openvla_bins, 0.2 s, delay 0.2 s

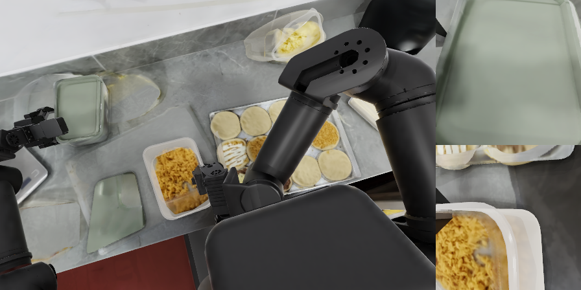R -45 72 701, -26 -14 96, -93 29 -21, 4. L -508 -67 760, 7 -31 95, 24 93 29, 73. Camera 754, 0 -26 -97

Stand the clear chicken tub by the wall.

128 126 125 128 128 128 0 137 126 128 127 129 127 177
